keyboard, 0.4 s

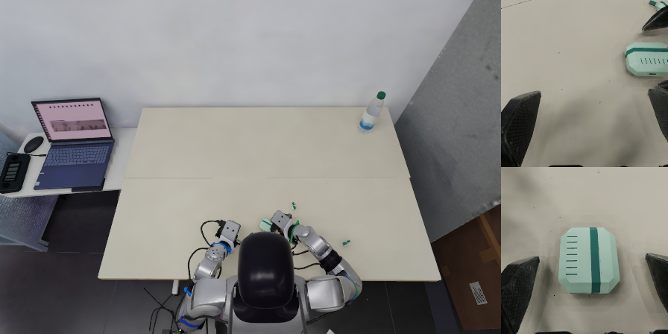R 55 1027 368, -67 61 42, 53 -1 85, 80. L -53 999 347, 45 51 73, 86 -2 -52, 82. Camera 1049, -2 85 52, 100 2 0

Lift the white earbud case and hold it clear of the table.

R> d34 r39 s7 q6 j1 x1 L> d43 r3 s1 k1 j1
